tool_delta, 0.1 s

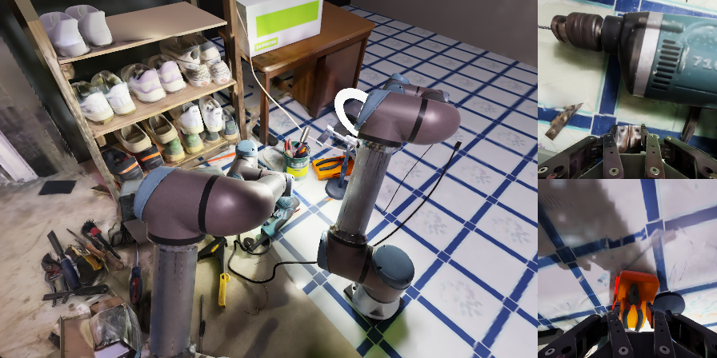R 395 828 1017, -42 89 -18, 40 0 -92, 42. L -82 949 750, -2 100 -3, 77 0 -64, 39. Camera 961, 0 72 69, 100 0 0

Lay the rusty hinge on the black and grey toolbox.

L499501497500500500461
